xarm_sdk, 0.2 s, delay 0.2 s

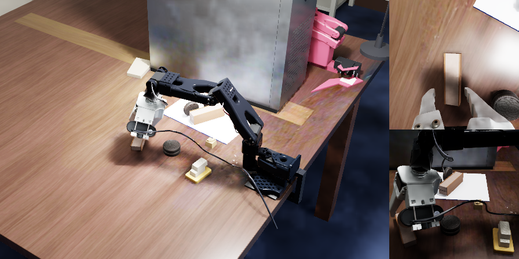R 303 54 49, 26 -5 -96, -87 -45 -22, 38. Camera -382 822 833, 45 -65 -62, -82 -57 0
arm.set_servo_cartesian([302.9, 54.2, 49.3, -167.3, -9.1, -64.8])
arm.set_gripper_position(273)

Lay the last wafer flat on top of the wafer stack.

arm.set_servo_cartesian([306.1, 52.3, 30.6, -168.5, -8.9, -64.4])
arm.set_gripper_position(286)
